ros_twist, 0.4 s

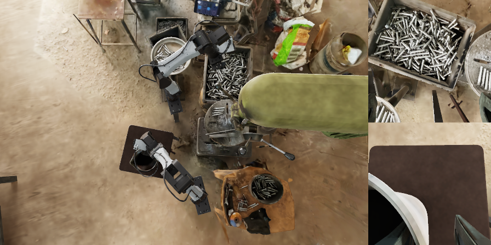R -251 53 318, -49 23 -84, 43 90 0, 41. L 273 357 641, 45 1 -89, 1 -100 0, 98. Camera -40 -110 1666, 5 18 -98, 96 -26 0

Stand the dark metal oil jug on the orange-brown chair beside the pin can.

right_twist: {linear: {x: -0.001, y: 0.000, z: 0.001}, angular: {x: 0.00, y: 0.00, z: 0.00}}
right_gripper: {position: 0.040}
left_twist: {linear: {x: 0.000, y: 0.000, z: 0.000}, angular: {x: 0.00, y: 0.00, z: 0.00}}
left_gripper: {position: 0.098}
